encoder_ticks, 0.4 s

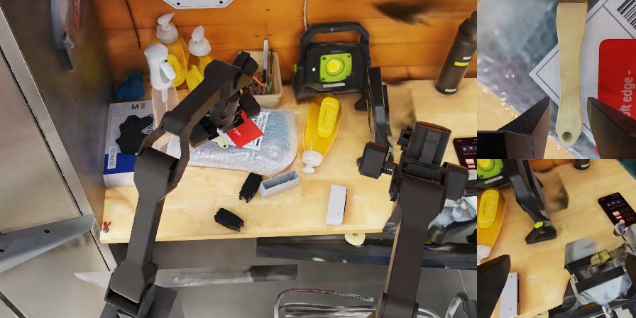R joints -1 71 73 -43 1 0, 357 -240 270, 74 -3 -67, -4 -100 0, 86. L joints -10 125 110 -69 -12 -60, 443 188 89, 12 18 -98, 77 -64 -2, 27. Camera -312 -100 1175, 53 17 -83, 29 -96 0
2032,2859,2875,1555,2057,2053,86,1936,3470,3296,1258,1917,1370,27

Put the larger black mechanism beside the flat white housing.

2032,2859,2875,1555,2057,2053,86,1857,3389,3209,1225,1984,1650,63
